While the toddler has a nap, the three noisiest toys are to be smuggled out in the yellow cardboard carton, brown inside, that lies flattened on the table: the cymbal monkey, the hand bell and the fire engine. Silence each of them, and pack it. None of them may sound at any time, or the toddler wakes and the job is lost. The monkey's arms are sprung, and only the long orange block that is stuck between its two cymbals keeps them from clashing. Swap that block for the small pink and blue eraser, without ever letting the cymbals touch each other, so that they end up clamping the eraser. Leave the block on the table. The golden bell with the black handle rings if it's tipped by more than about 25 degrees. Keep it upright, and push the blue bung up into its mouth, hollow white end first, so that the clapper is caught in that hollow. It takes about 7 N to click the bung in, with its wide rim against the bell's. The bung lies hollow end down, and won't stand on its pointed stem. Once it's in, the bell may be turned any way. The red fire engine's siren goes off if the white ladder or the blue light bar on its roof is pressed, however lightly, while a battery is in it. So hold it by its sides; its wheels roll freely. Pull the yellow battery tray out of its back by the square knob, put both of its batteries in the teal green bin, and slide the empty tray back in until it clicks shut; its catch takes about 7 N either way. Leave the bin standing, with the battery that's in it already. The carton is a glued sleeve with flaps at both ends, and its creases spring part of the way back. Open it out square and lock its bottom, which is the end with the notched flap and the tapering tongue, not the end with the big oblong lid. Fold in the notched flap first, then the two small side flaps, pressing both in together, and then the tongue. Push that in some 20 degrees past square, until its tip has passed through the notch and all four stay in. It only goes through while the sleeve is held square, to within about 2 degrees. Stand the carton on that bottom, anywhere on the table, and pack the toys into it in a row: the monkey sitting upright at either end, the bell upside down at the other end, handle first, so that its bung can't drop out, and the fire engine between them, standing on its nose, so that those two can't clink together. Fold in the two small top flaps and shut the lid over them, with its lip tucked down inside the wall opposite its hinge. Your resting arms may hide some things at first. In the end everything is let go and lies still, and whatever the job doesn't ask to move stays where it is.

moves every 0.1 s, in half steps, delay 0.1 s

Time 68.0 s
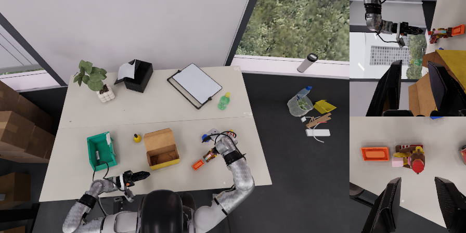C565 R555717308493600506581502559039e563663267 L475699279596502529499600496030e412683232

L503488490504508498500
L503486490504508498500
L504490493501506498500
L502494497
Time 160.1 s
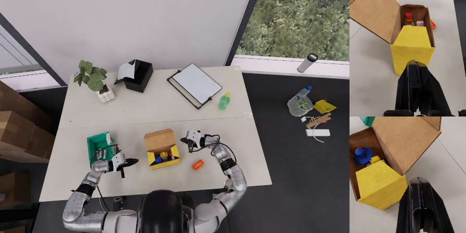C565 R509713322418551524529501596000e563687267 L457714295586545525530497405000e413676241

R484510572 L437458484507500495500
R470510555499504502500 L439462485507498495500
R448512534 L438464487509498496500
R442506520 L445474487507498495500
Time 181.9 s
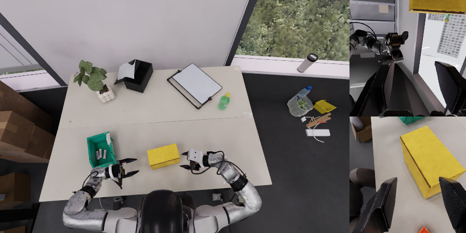C565 R509704293417555512517504598049e574682251 L461704289597500526474506596048e413676243

R498478508509500505500
R497482505507500504500
R498490503
R499494502
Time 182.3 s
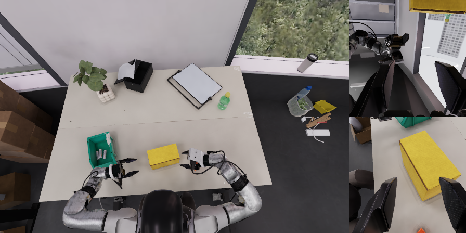C565 R509702294416553514517501599049e574682250 L461704289597499526474506596048e413676243

hold
hold
hold
hold
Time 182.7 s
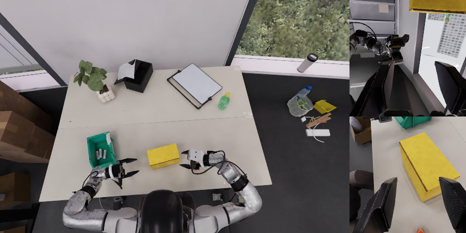C565 R509701294416553514517501599049e574681250 L461704289597499526474506596048e413676243

hold
hold
hold
hold
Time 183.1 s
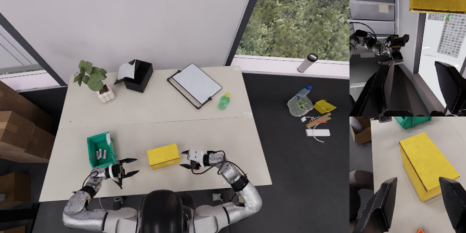C565 R509701294416553514517501599049e574681250 L461704289597499526474506596048e413676243

hold
hold
hold
hold
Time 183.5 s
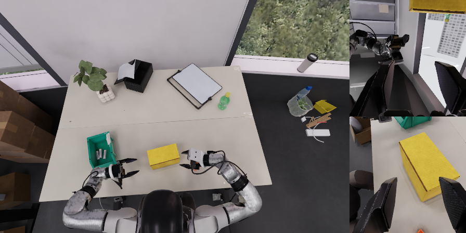C565 R509701294416553514517501599049e574681250 L461704289597499526474506596048e413676243

hold
hold
hold
hold
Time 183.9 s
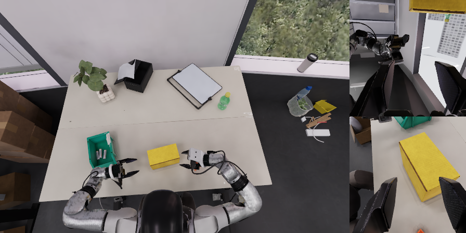C565 R509701294416553514517501599049e574681250 L461704289597499526474506596048e413676243

done
